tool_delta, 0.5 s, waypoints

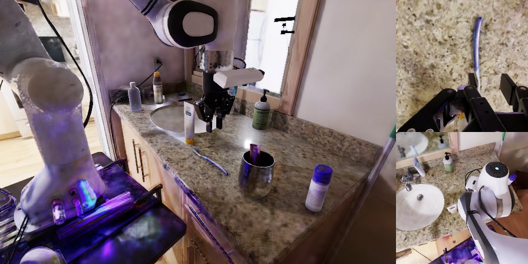R 52 249 537, 1 100 0, -81 1 -59, 36. Camera 387, 0 44 90, 100 -1 0

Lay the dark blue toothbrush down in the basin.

R493500626499499499499
